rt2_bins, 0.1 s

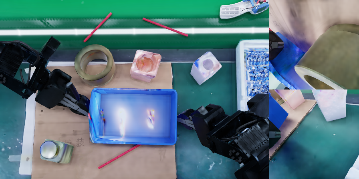R 285 -79 51, 32 53 -78, -77 -33 -55, 0. L 303 156 60, -40 -73 -56, 30 -68 67, 0. Camera 157 4 844, 24 5 -97, 1 -100 -4

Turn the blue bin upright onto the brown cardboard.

0 130 128 125 124 135 126 255 129 127 126 128 134 135 255
